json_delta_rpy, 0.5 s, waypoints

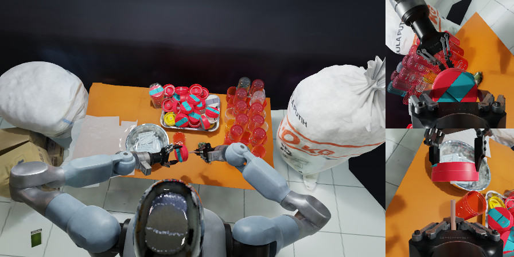R 423 -42 155, 27 60 -75, 89 14 43, 9. L 396 28 195, 36 -79 -50, -64 18 -75, 82. Camera 2 -43 1387, 41 2 -91, 5 -100 0

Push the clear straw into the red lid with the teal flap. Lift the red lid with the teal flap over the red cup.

{"right": {"position": {"x": 1.7, "y": 0.9, "z": 3.0}, "rotation": {"roll": 0.2, "pitch": -0.3, "yaw": 0.0}, "grip": 0.00}, "left": {"position": {"x": 1.1, "y": 0.5, "z": -0.7}, "rotation": {"roll": 0.0, "pitch": 0.1, "yaw": 0.1}, "grip": 0.39}}
